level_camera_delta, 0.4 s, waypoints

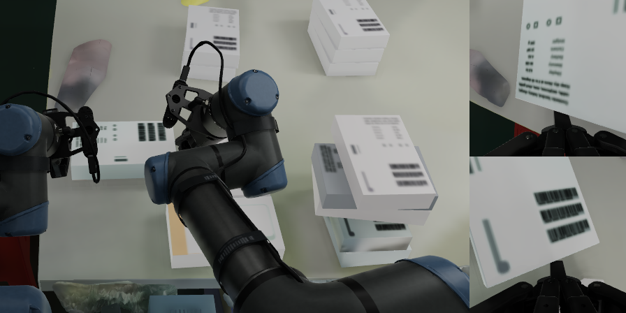R -9 868 937, -37 81 46, 19 -42 89, 0. L -230 874 904, 8 74 67, 22 64 -73, 1. Camera 924, 8 69 72, 99 -11 0

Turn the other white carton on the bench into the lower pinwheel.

R500520501500499500500 L503514499501500500499
